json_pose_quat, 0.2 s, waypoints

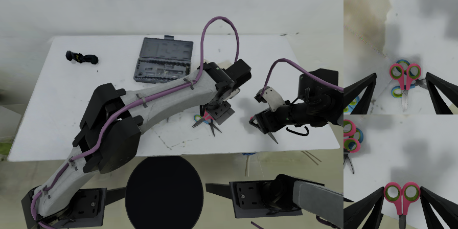R 244 -334 61, 30 15 -94, 43 -90 0, 62. L 300 -174 44, 19 -26 -95, -81 -58 -1, 89. Camera 57 0 548, 40 -3 -92, -4 -100 2
{"right": {"position": [0.244, -0.334, 0.061], "rotation": [0.040, -0.961, -0.219, -0.166], "gripper": 0.062}, "left": {"position": [0.300, -0.174, 0.044], "rotation": [0.072, 0.878, -0.450, 0.146], "gripper": 0.089}}

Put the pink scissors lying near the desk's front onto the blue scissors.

{"right": {"rotation": [0.040, -0.960, -0.220, -0.166], "gripper": 0.021}, "left": {"position": [0.295, -0.178, 0.033], "rotation": [0.072, 0.877, -0.452, 0.146], "gripper": 0.090}}
